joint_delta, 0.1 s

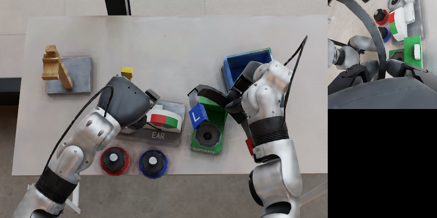R joints -67 -27 26 52 -37 45 65, 360 -141 137, -41 68 -61, 77 -10 -63, 9, tips -23 79 126, -23 96 123, -56 47 56. L joints -41 30 -30 1 53 -5 -28, 342 50 153, 12 -6 -99, 59 -80 12, 43, tips 13 52 126, 12 102 132, 44 34 51. Camera 39 1 1029, 34 -1 -94, -3 -100 0

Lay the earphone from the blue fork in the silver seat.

R500500500500500500500491t500500500i500500500 L481490468580547492544480i500500500
